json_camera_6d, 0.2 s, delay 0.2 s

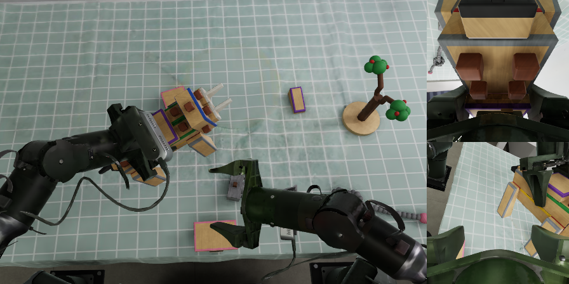R 8 100 633, -77 -2 64, -1 -100 -5, 92. L -98 -13 670, 59 -18 79, -49 -86 17, 63. Camera 856, 0 -38 -93
{"right": {"position": [0.008, 0.100, 0.633], "rotation": [-0.638, 0.051, -0.768, -0.015, -0.998, -0.054], "gripper": 0.092}, "left": {"position": [-0.098, -0.013, 0.670], "rotation": [-0.644, 0.483, 0.593, -0.485, -0.857, 0.171], "gripper": 0.063}}

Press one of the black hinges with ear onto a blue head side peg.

{"right": {"position": [0.006, 0.124, 0.677], "rotation": [-0.711, -0.014, -0.703, -0.056, -0.995, 0.077], "gripper": 0.092}, "left": {"position": [-0.097, -0.027, 0.660], "rotation": [-0.522, 0.613, 0.593, -0.584, -0.764, 0.275], "gripper": 0.022}}
